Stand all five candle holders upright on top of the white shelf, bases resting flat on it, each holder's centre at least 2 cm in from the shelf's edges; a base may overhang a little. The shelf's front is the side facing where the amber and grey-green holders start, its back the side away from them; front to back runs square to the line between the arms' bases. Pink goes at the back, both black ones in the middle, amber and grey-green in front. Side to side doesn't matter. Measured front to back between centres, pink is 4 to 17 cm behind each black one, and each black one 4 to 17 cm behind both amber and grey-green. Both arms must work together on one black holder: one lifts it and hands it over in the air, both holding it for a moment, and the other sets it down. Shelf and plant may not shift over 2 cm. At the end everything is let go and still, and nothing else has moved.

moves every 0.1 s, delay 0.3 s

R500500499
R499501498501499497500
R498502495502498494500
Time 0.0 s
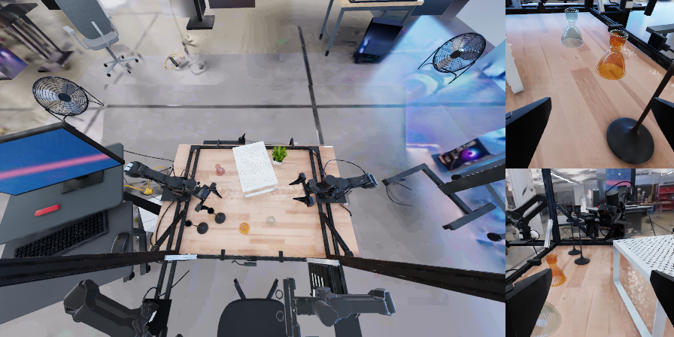C564 R546704317401502487487508599080 L444724305582538457457491410080

R496502492503497491500
R494504487503495489500
R492505486504494487500
R491506484505494486500
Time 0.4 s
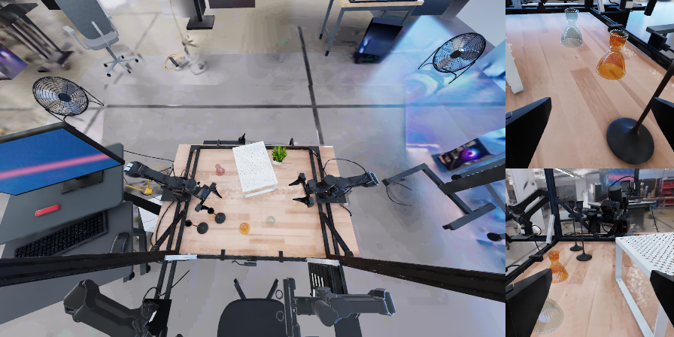C564 R546704315401507484485507599080 L444724305582538457457491410080

R489508482506493485500
R486510478507492484500
R484513478507493484500
R485516475508492484500
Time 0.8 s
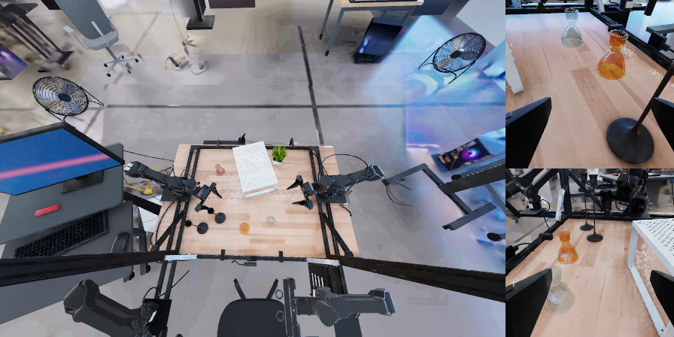C564 R543706310406526478478505597080 L444724304582538457457491410080

R485519475508492484500
R485521475507492485500
R486523476507493486500
R488523477507494487500
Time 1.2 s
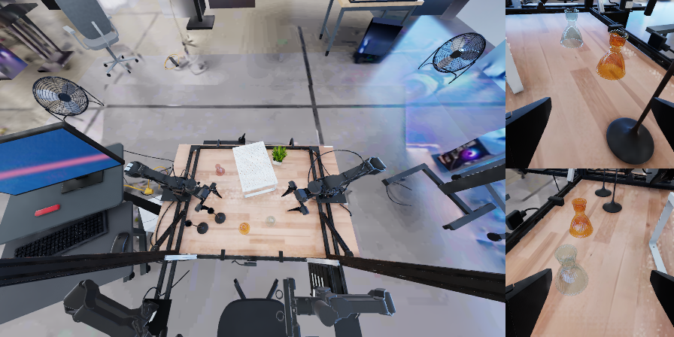C564 R537712301418550472469502595080 L444724304582538457457491410080

R490522480506495489500
R493520484505495491500
R495516488504496493500
R498510493503498496500
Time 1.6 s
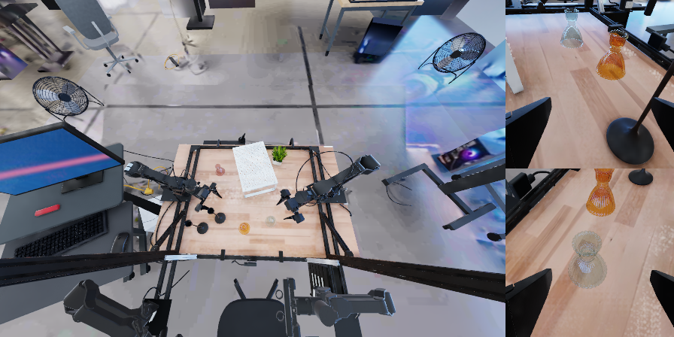C564 R532721291432567470460500591080 L444724304582538457457491410080

R500505497
hold
R500502501
hold
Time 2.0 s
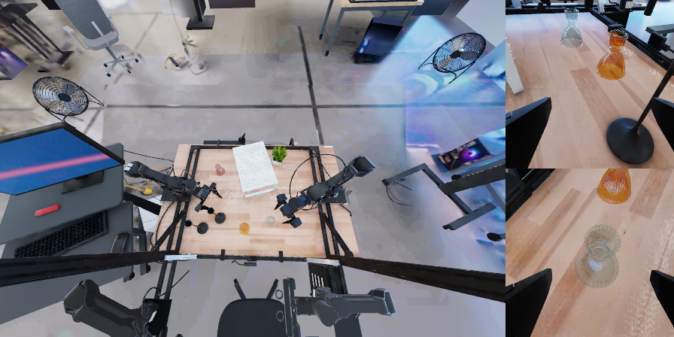C564 R530726287439573470455499590080 L444724304582538457457491410080

hold
hold
hold
R497502498
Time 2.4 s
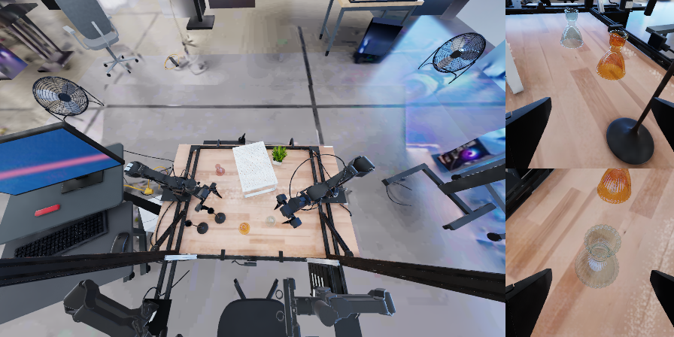C564 R530726287439573470456499590080 L444724304582538457457491410080

R493504496
R489503496500500500492
R489503496500500500492
R490505496499501500491
R490505496499501500495
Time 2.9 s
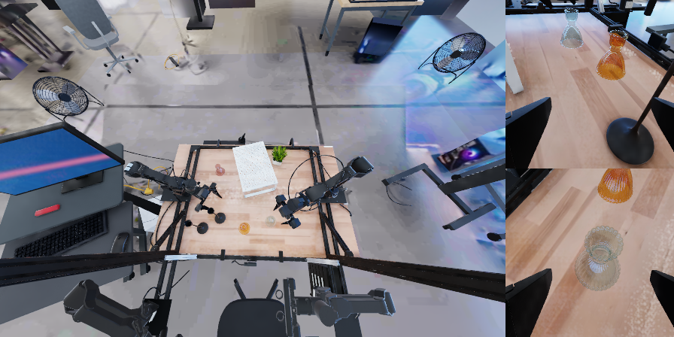C564 R528727286439574471456499590079 L444724304582538457457491410080

R490506496500500500493
R490505495500500501495
R491506495500500501492
R491507496500500500495
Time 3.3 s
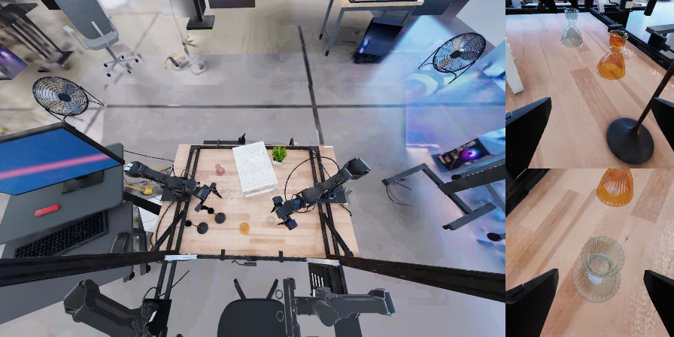C564 R524729285439574471456499590069 L444724304582538457457491410080

R491507496500500500493
R491506496500500500495
R494504498500500500460
R497501499500500501460
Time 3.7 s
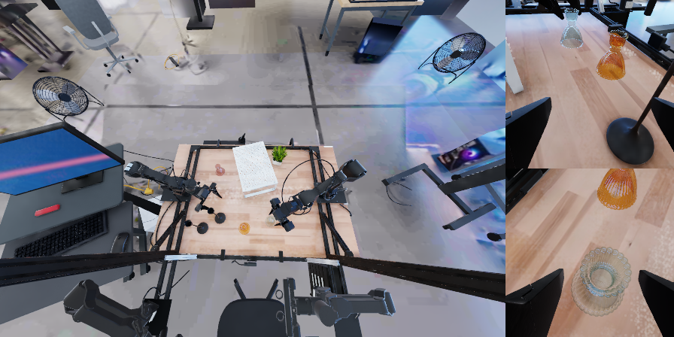C564 R521732283439574471456499590060 L444724304582538457457491410080

R499500500500500501460
R500501500500500500466
R499501499500500500466
R499500499500500500466
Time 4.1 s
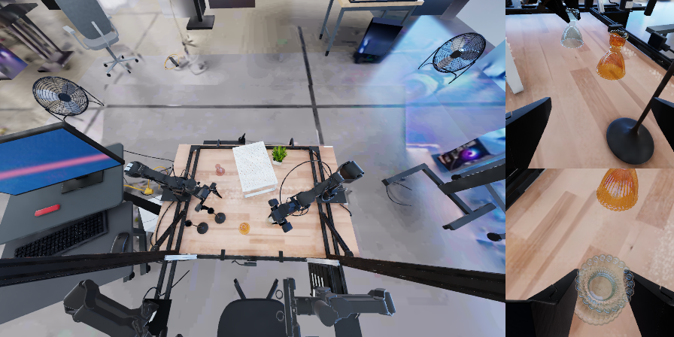C564 R519734283439574471456499590036 L444724304582538457457491410080

R499494503500501500490
R500488506500502500490
R499476516500506500490
R498468525500510500490
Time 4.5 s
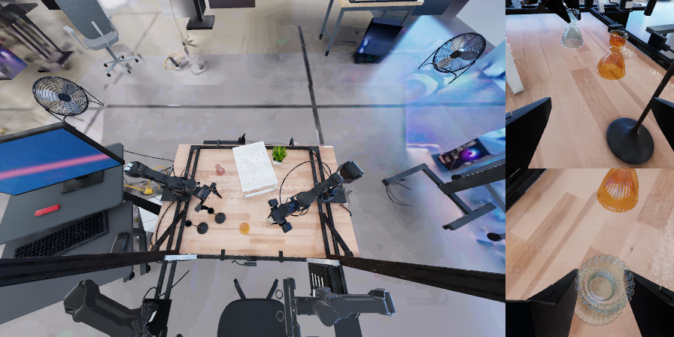C564 R519734282439574471456499590036 L444724304582538457457491410080

R497462535499514500490
R497459539499515501490
R497457540500515501490
R497459540500515500490
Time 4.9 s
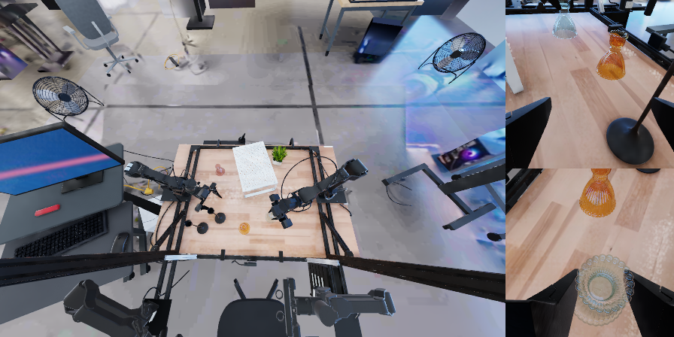C564 R519724290437574477465499594036 L444724304582538457457491410080

R497460541500516500490
R497459543500517501490
R498462540500515501490
R498465537500514500490
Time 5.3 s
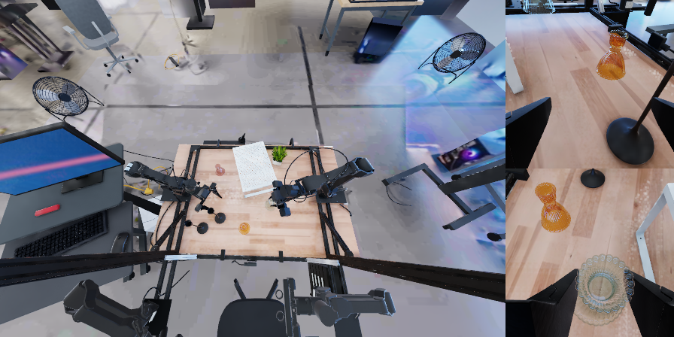C564 R518708305434574491485499599036 L444724304582538457457491410080

R499479521500508500490
R500492507
hold
hold
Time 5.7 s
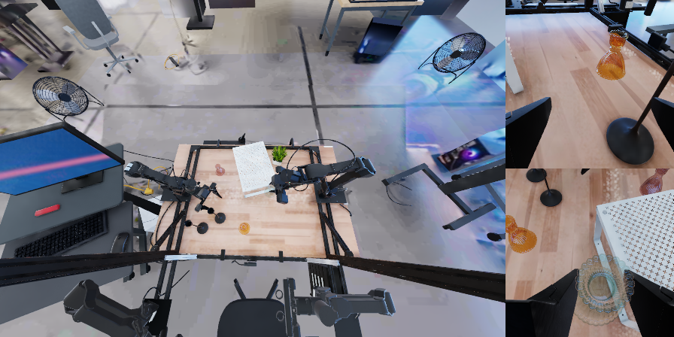C564 R517694320433574505505498600036 L444724304582538457457491410080

hold
hold
R499497509500501501490
R499495517500502500490
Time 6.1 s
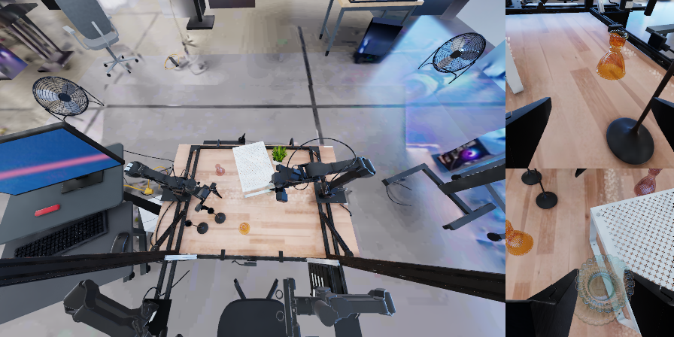C564 R517693321433574505506499600036 L444724304582538457457491410080

R497494526500504500490
R497493531500505500490
R495496533500505500490
R494498533500505500490
R492503530500504500490
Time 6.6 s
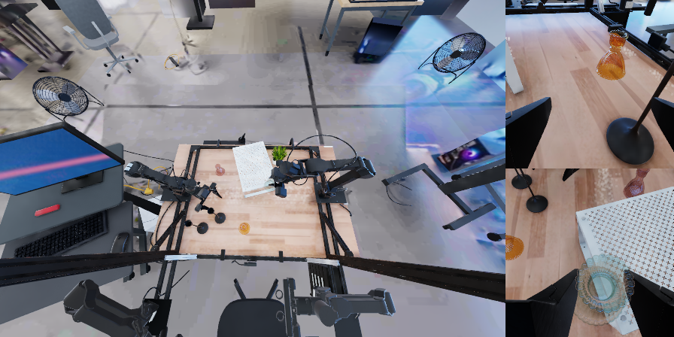C564 R516691329433574508510499599036 L444724304582538457457491410080

R491506529500504501490
R493511521500504500490
R495513513
R498513505
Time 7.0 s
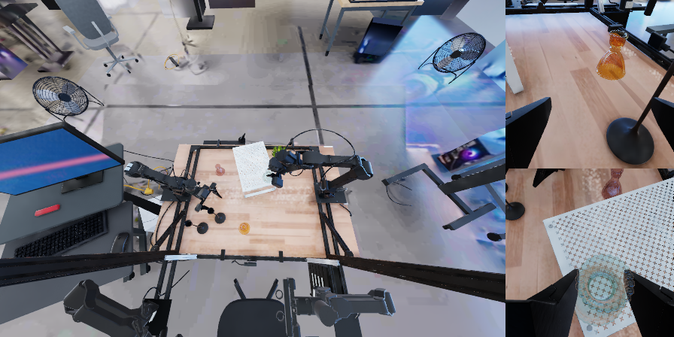C564 R514692341434574512517499599036 L444724304582538457457491410080

R499512502
R500510499
R500507500
R500506500
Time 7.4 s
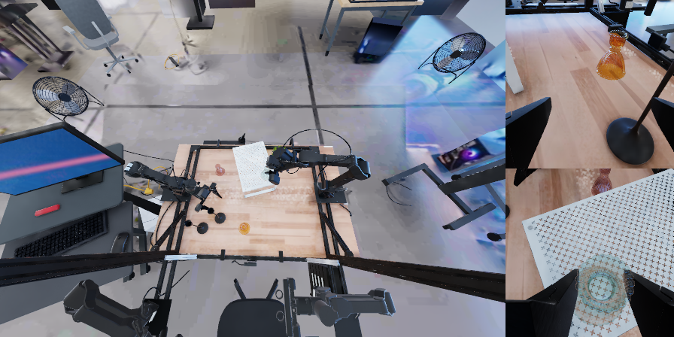C564 R513697346434574514520499598036 L444724304582538457457491410080

R500505500
R500503500
R500502500
R501502500500501500540
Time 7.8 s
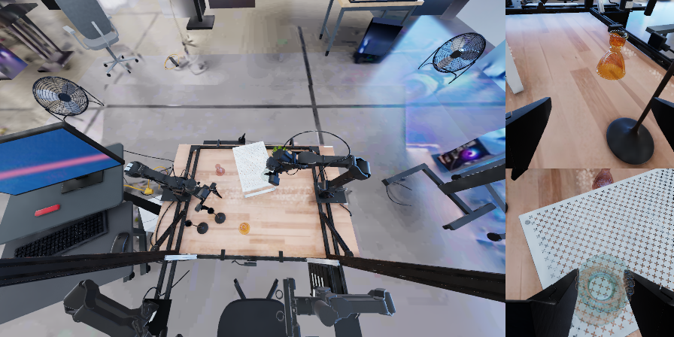C564 R513700346434574514520499598036 L444724304582538457457491410080

R501501499500500500540
R505496499500500500540
R509490499500500500521
R515478497500499501506
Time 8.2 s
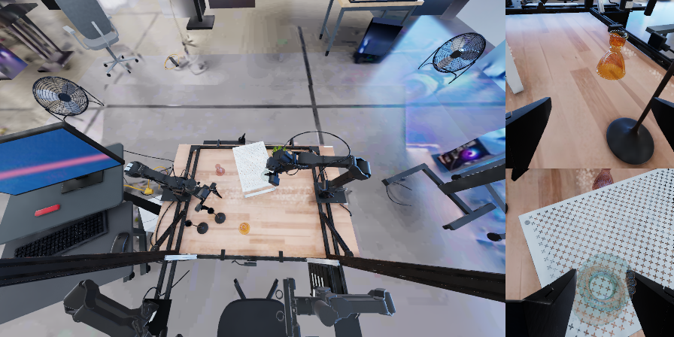C564 R513700346434574514520499598050 L444724304582538457457491410080

R519468495500498503500
R509461495501496506500
R496459496501493508500
R494475498501495505500
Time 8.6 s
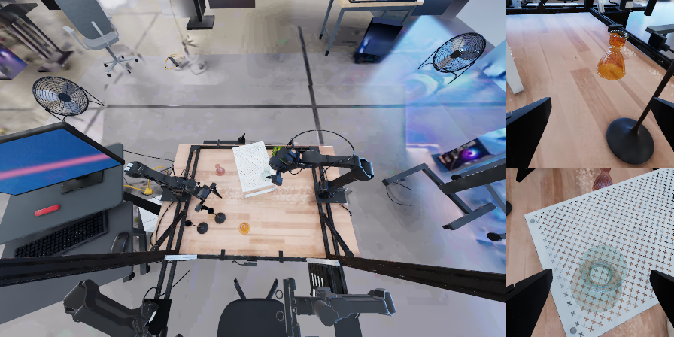C564 R517694345433573514519499598080 L444724304582538457457491410080

R498492499
R500503500
hold
hold
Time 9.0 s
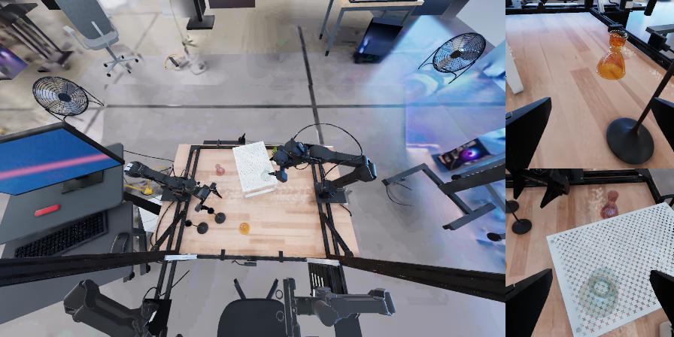C564 R517681344426567509512499599080 L444724304582538457457491410080

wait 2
R494503495500498500500
R478511480500494499500
R458525458499488498500
R444538434499483497500
R443550414500480497500
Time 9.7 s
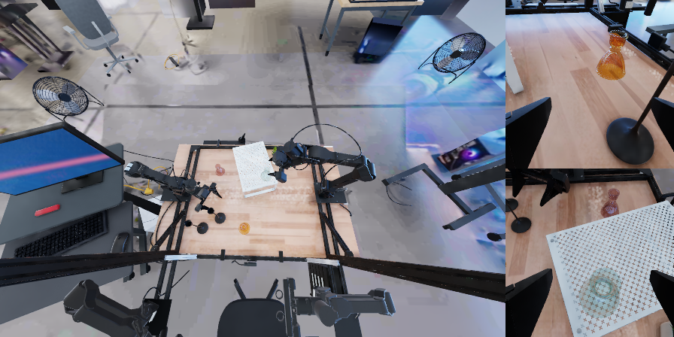C564 R515683342427568508511499599080 L444724304582538457457491410080

R451559399501479497500
R466563394501479497500
R481561399501481497500
R494551418501485498500
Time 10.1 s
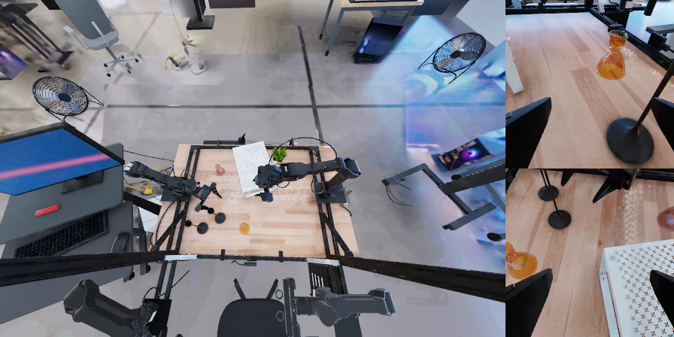C564 R494700315430571491487500599080 L444724304582538457457491410080

R499532450501491499500
R500513480500497500500
R499501497
hold
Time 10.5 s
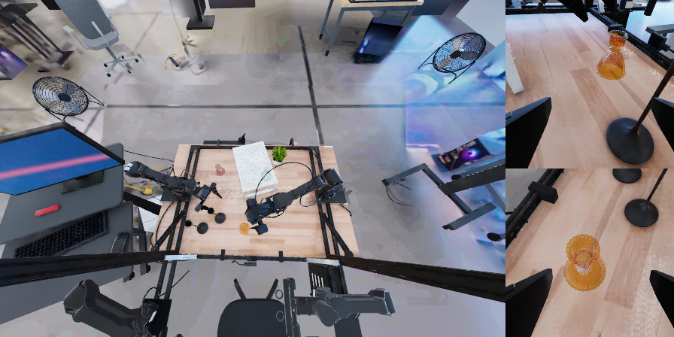C564 R487723279438574475463500593080 L444724304582538457457491410080

hold
hold
hold
hold
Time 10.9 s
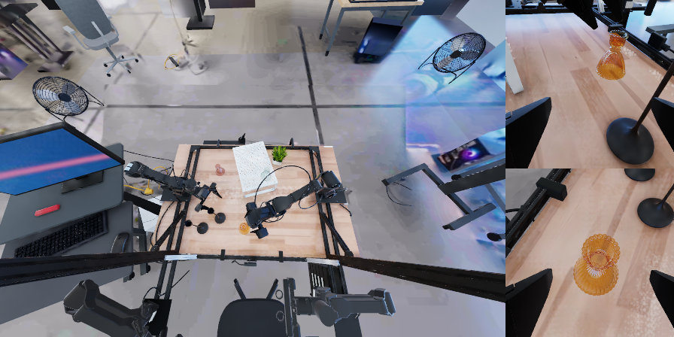C564 R487725276438574475462499592080 L444724304582538457457491410080

hold
R497504498500500499496
R492505497
R491507496500499500492
R492508497500500500494
R491508496500500500491
R491508495500500500494
R491508496500500500491
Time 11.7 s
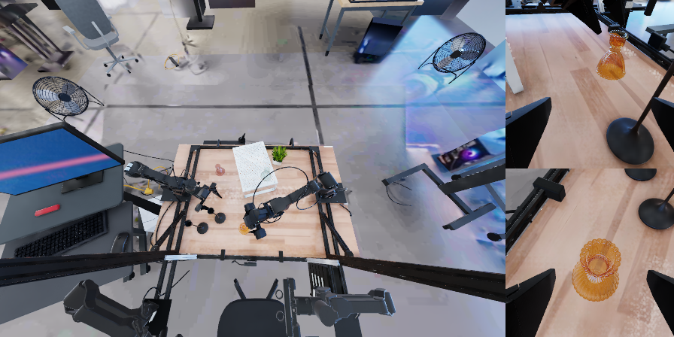C564 R484727276438574475462500593073 L444724304582538457457491410080

R492508496500500501494
R492508496500500500492
R492508497500500500494
R494504498500500500460
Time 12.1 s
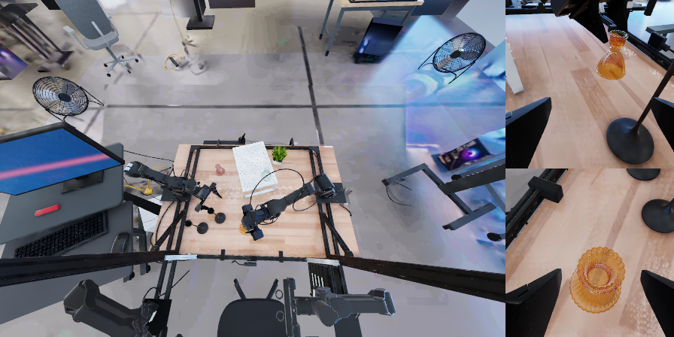C564 R481731274438574475462500593063 L444724304582538457457491410080

R498502498500499500460
R499500499500500500460
R500502500500500500465
R499501499500500500465
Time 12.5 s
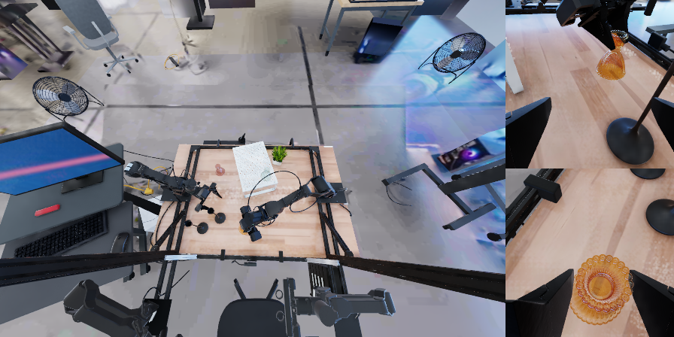C564 R478733273438574475462500593040 L444724304582538457457491410080

R499501499500500500465
R500494502
R501489506
R503477516500501500490
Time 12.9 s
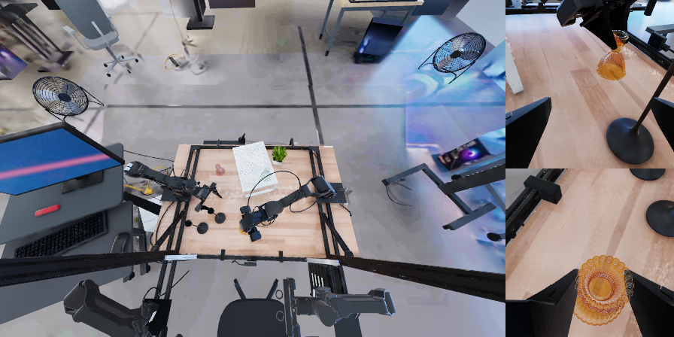C564 R478733273438574475462499593037 L444724304582538457457491410080

R504468525
R506461533500503501490
R507461538500503500490
R507460540500503500490
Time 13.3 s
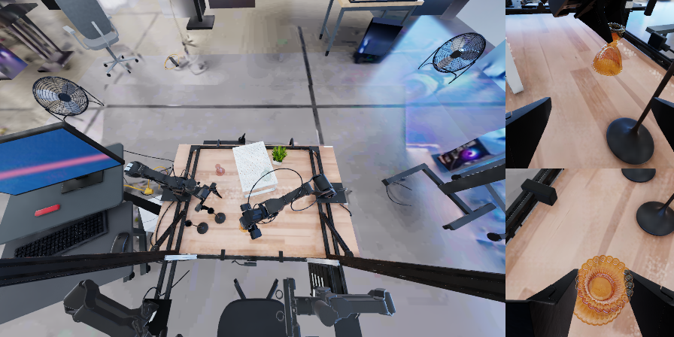C564 R479728277438575476463499593037 L444724304582538457457491410080

R507461540500503500490
R507460541500503501490
R508460541499503501490
R507464539499503500490
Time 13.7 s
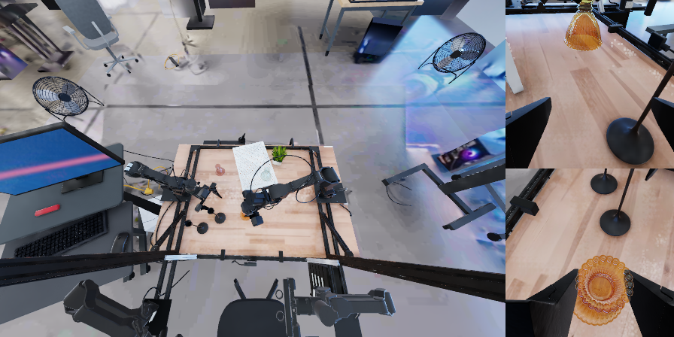C564 R482712293437575479468499595037 L444724304582538457457491410080

R507465536
R503479520
R501493506
R500500498
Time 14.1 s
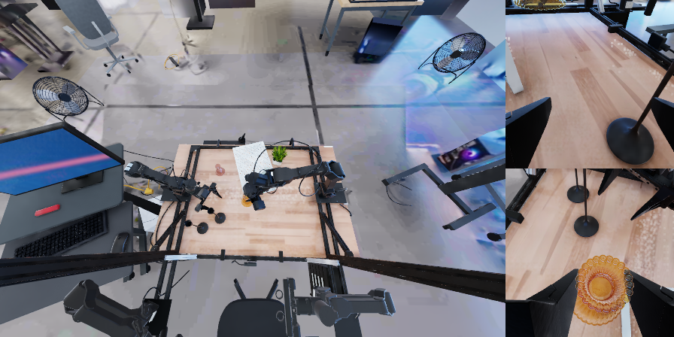C564 R485697309436574481472500596037 L444724304582538457457491410080

hold
hold
hold
hold
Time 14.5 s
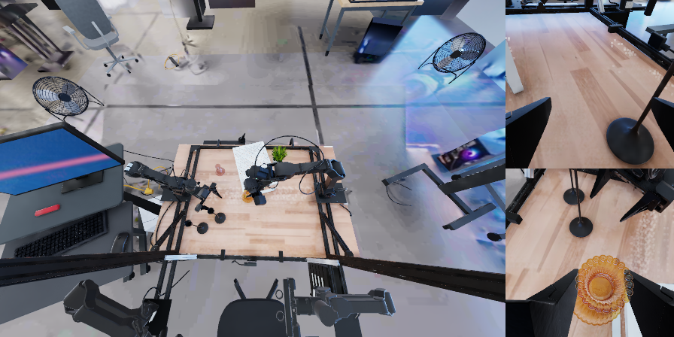C564 R485694312436574481472500596037 L444724304582538457457491410080

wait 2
R500498510500504500490
R500496518501507500490
R500496529501510500490
R501495533500511500490
R501496535499513500490
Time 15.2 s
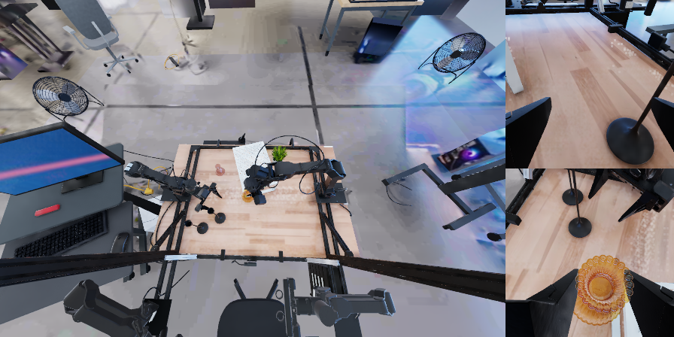C564 R485693313435574482474501597037 L444724304582538457457491410080

R501498534500513500490
R501499534500513500490
R501501535500512500490
R500504534500512500490
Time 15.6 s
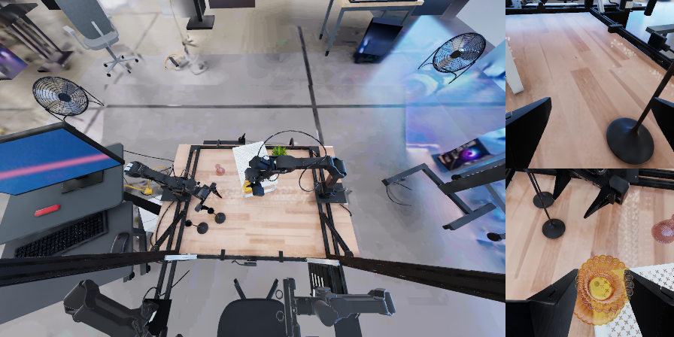C564 R486691326433574493490500599037 L444724304582538457457491410080

R500505532501512500490
R501507523500510500490
R500511516500507499490
R500513508500503499490
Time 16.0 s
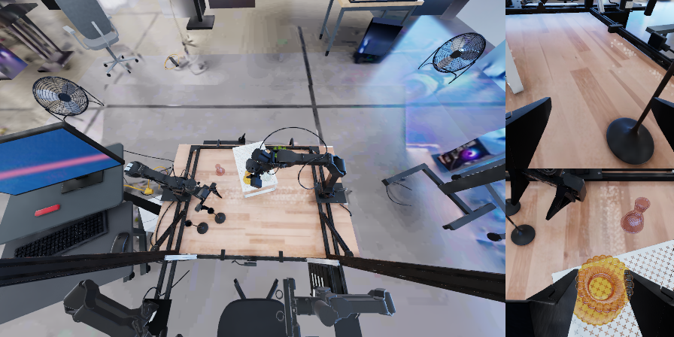C564 R486692340433574505507500600037 L444724304582538457457491410080

R500512503
R500510500
R500509500
R500506500
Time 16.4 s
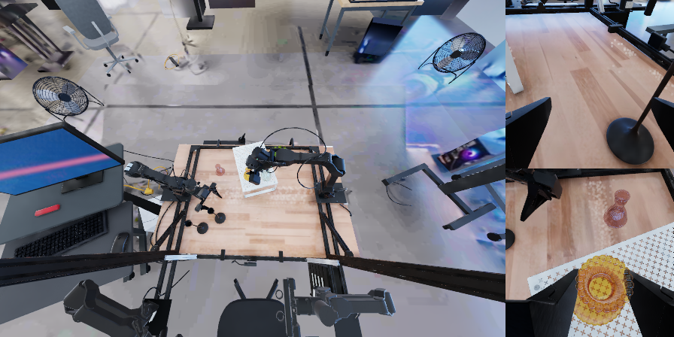C564 R487696345434574510515499599037 L444724304582538457457491410080

R500506500
R500504500
R500502501
R500502500500500500540
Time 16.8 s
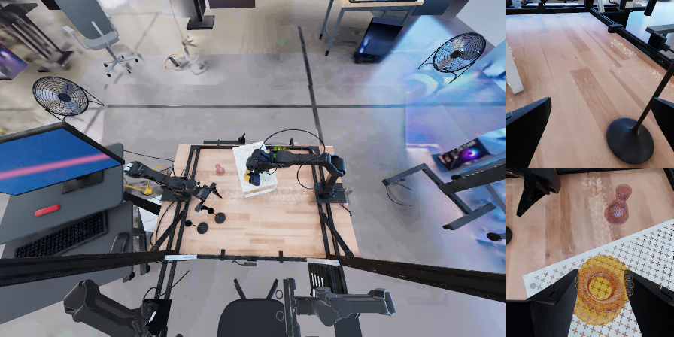C564 R487699345434574510515499599037 L444724304582538457457491410080

R500501499500500500540
R504498500500500500540
R507495499500500500521
R513489498500500500506
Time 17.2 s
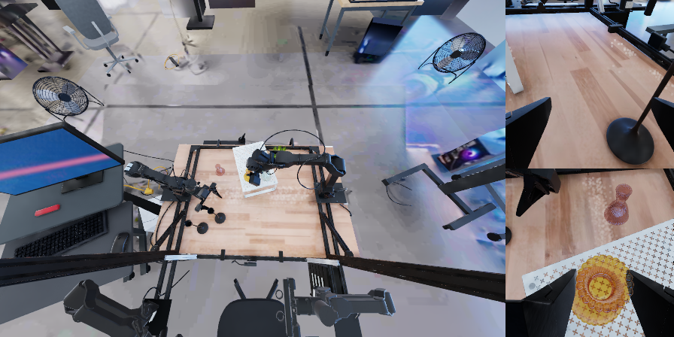C564 R487699345434574511515499599050 L444724304582538457457491410080

R518484498500499501500
R520480497501498503500
R519480498501497505500
R512489498500498503500
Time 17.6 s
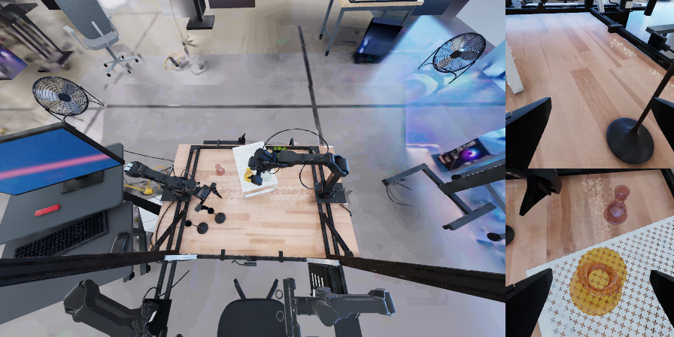C564 R490696345433573511515500599080 L444724304582538457457491410080

R504498500
R500502500
R500503499
R500502500
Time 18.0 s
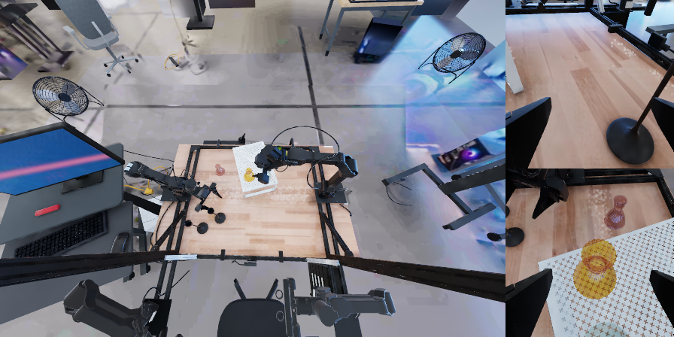C564 R496689344429570509512500599080 L444724304582538457457491410080

R500502500
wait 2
L501499504500498500500
L505497515501494501500
L510495530503487503500
L511493545504481504500
L507491554504478505500
L501489561504475506500
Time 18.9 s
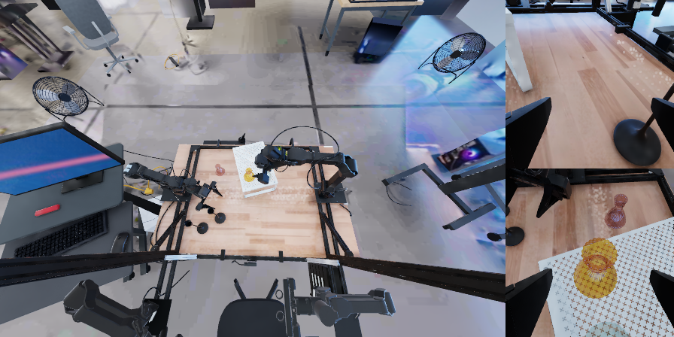C564 R496689344429570509512500599080 L445723309584539463463491407080

L494487563503474506500
L487487560503474506500
L482488554502476506500
L480490543501480505500
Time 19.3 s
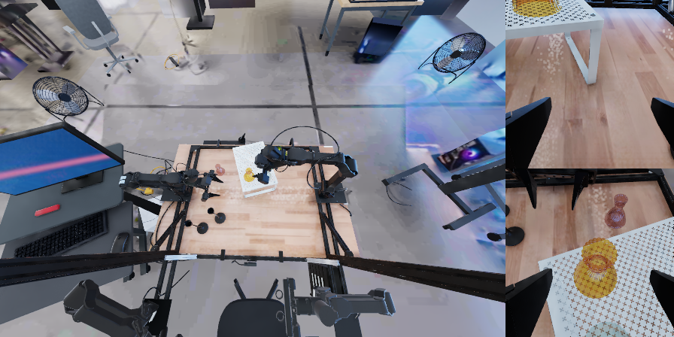C564 R496690344429570509512500599080 L447719330588547493494495400080

L481492532501484504500
L488494517501491502500
L495497507500496501500
hold
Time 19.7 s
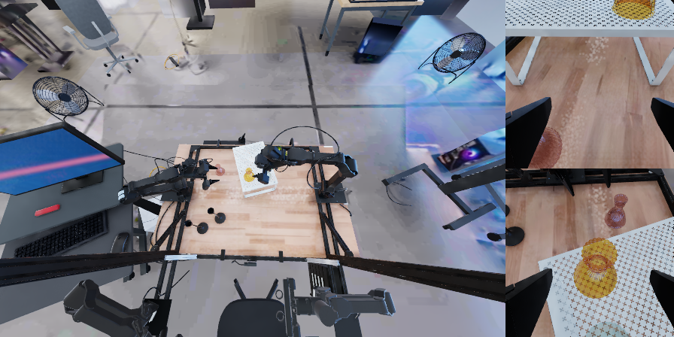C564 R496690344429570509512500599080 L440715350582553521526498403080

hold
hold
hold
hold
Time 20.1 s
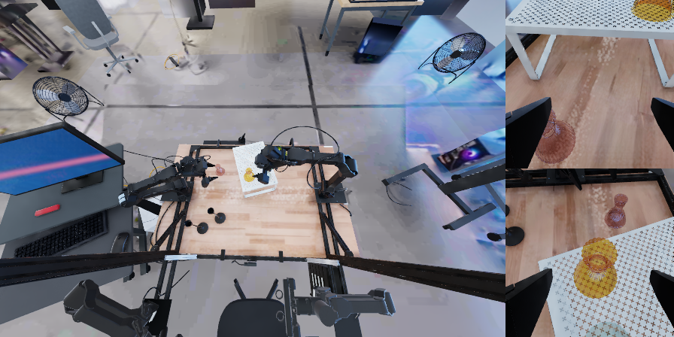C564 R496690344429570509512500599080 L438714353580554526531499405080

hold
L491512514497491506500
L471534536491474519500
L462537540489469521500
L476521521494482512500
L494505504498496503500
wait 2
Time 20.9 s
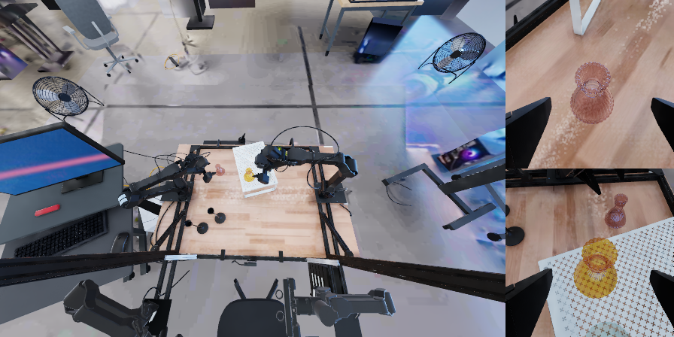C564 R496690344429570509512500599080 L428724364557572540558500419080

hold
hold
hold
L503502502
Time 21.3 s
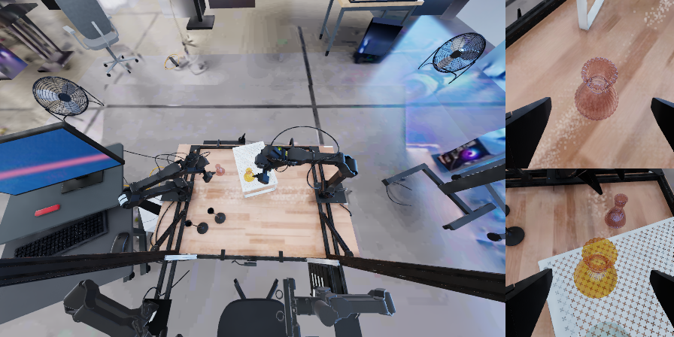C564 R496690344429570509512500599080 L428725365555573540559500419080

L506504504
L508506505500500500493
L507507505500500500493
L507507505500500500492
L507506505500500500495
L507507505500500500493
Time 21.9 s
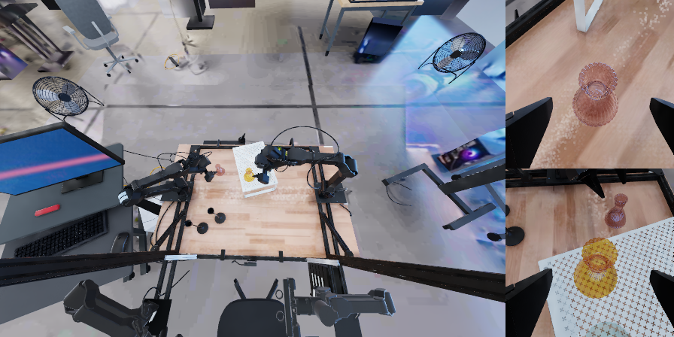C564 R496690344429570509512500599080 L430726366556573540558500419076

L506507505500500500495
L506508504500500500494
L506507504
L506508504500500500494
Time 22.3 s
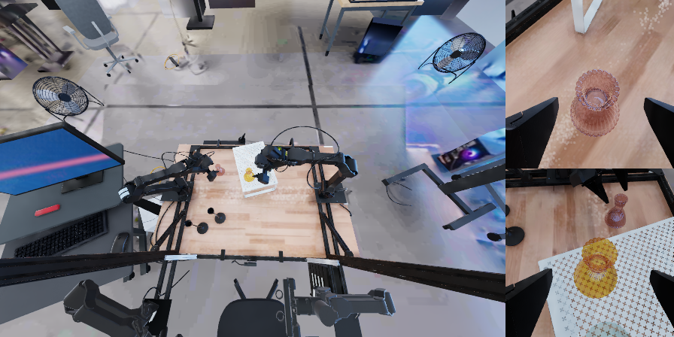C564 R496690344429570509512500599080 L433729368556573540558500418067

L506508504
L506508505500500500494
L506507505
L504505503500499500460
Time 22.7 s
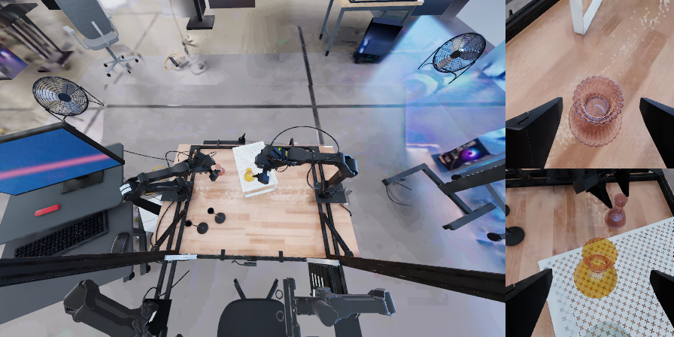C564 R496690344429570509512500599080 L435732370556573540558500418060

L501503501499499500460
L500502500499500501460
L500501501500500501466
L500501500500500500466
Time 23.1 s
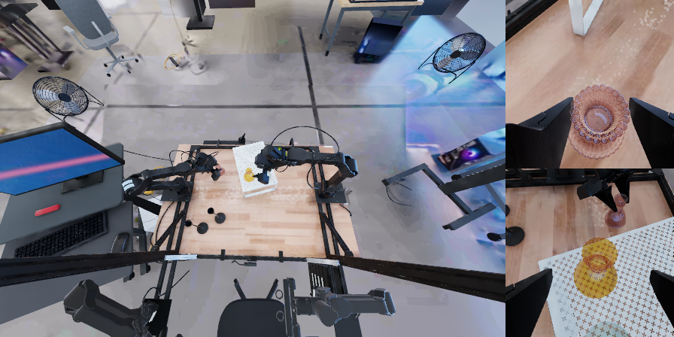C564 R496690344429570509512500599080 L438734371556572540558500419039

L500501500500500500466
L500498500
L500493500
L501478501
